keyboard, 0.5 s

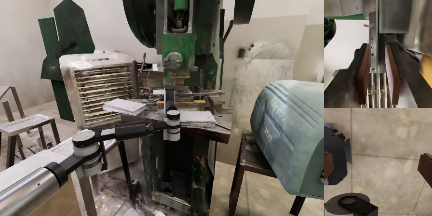R 543 203 -1, 1 100 -1, 94 -1 -33, 74. L 26 237 851, -6 0 100, 0 100 0, 12. Base. Head 19 20. Camera 358, 0 35 94, 100 0 0

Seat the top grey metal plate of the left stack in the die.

L> d3 r15 s66 x1
